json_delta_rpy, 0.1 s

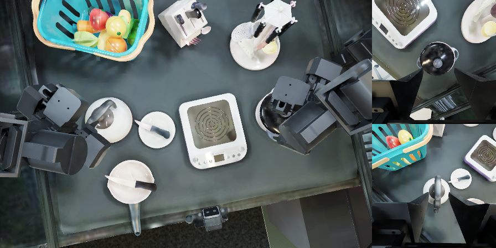R 28 -225 156, -26 31 -91, 78 62 -1, 41. L 110 226 136, -3 0 -100, -80 59 2, 65. Camera 125 -28 702, -7 2 -100, 22 97 0

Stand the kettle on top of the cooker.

{"right": {"position": {"x": -0.6, "y": 0.3, "z": -2.8}}, "left": {"grip": 0.76}}
